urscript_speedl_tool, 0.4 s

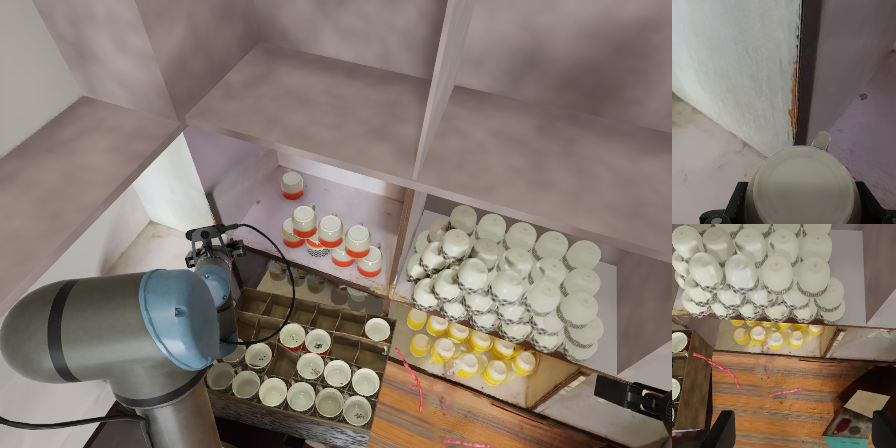R 408 593 173, 12 88 46, 96 2 -30, 88. L -306 896 639, -20 59 78, 97 -1 26, 68. Camera 1002, 0 78 62, 100 0 0

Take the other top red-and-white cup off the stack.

speedl(in_tool([0.000, 0.000, 0.000, 0.00, 0.00, 0.00]), a=5) # right
rq_move(0) # right
speedl(in_tool([-0.042, -0.112, 0.019, 0.20, -0.02, -0.11]), a=5) # left
rq_move(128) # left
